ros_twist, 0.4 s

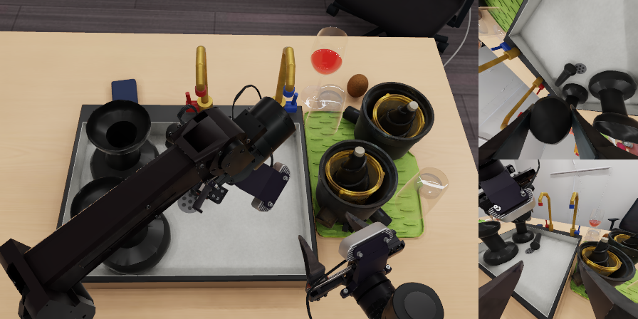R 243 -158 193, 88 45 -17, 45 -89 -1, 87. L 356 17 227, 50 8 -86, -76 52 -39, 55. Camera -5 8 853, 50 -3 -87, -1 -100 3

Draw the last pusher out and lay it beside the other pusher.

right_twist: {linear: {x: -0.009, y: -0.012, z: 0.007}, angular: {x: -0.01, y: 0.01, z: -0.02}}
right_gripper: {position: 0.088}
left_twist: {linear: {x: 0.052, y: -0.053, z: -0.190}, angular: {x: 0.56, y: 0.10, z: -0.40}}
left_gripper: {position: 0.014}
